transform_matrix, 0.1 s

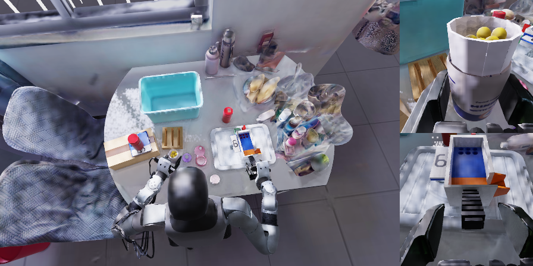R 201 -287 85, 86 11 -50, 12 -99 -1, 60. L 259 76 124, 81 -54 -22, -55 -83 0, 46. Camera -21 -20 1068, 37 -2 -93, -8 -100 -1
right matrix: 0.498 0.120 0.859 0.201 0.050 -0.993 0.109 -0.287 0.866 -0.011 -0.500 0.085; gripper: 0.060
left matrix: 0.188 -0.552 0.812 0.259 -0.120 -0.834 -0.539 0.076 0.975 0.004 -0.223 0.124; gripper: 0.046

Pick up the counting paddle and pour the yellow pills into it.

right matrix: 0.495 0.118 0.861 0.207 0.058 -0.993 0.102 -0.285 0.867 -0.001 -0.498 0.077
left matrix: 0.188 -0.552 0.813 0.259 -0.120 -0.834 -0.538 0.076 0.975 0.004 -0.223 0.124; gripper: 0.000
